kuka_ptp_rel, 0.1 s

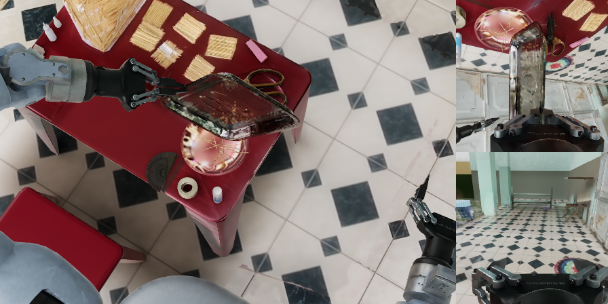R joints -73 82 33 116 6 -25 -6, 547 -221 158, 96 11 -24, 12 -99 2, 103. L joints 76 30 3 -107 103 40 -26, 424 306 226, 55 -70 -46, 83 54 18, 7. Camera 122 26 1210, 23 14 -96, 52 -85 0

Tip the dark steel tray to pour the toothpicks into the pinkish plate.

L: PTP_REL {A1 -1.19, A2 -0.26, A3 0.69, A4 -0.54, A5 0.72, A6 -0.36, A7 0.57}
L: GRIP(0.0)
